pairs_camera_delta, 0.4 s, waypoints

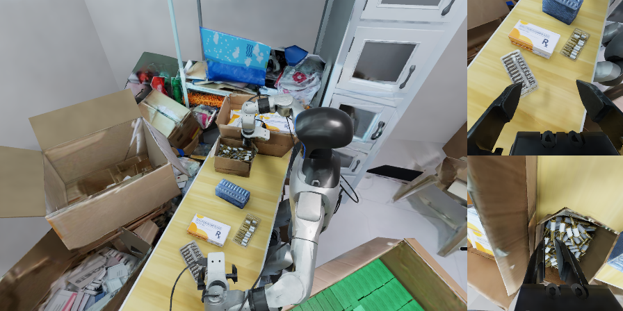R 67 -53 1114, 5 49 87, -12 87 -48, 14. L -48 357 766, -2 -6 100, 100 -5 2, 82. Camera 920, 0 -68 -74

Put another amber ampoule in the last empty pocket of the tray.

R: position x=+2 y=+30 z=+40 rotation rx=+0.5 ry=+0.4 rz=+0.3 grip=+1 | L: position x=+0 y=+0 z=+0 rotation rx=+0.0 ry=-0.1 rz=-0.1 grip=+1
